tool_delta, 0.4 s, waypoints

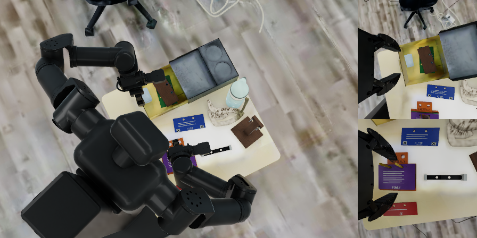R 2 1959 215, 0 100 0, 24 0 -97, 105. L -171 1874 492, 5 100 1, 23 0 -97, 77. Camera 1981, 0 98 20, 100 0 0

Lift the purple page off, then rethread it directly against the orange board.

R500501510500500501494 L501500501500501499501
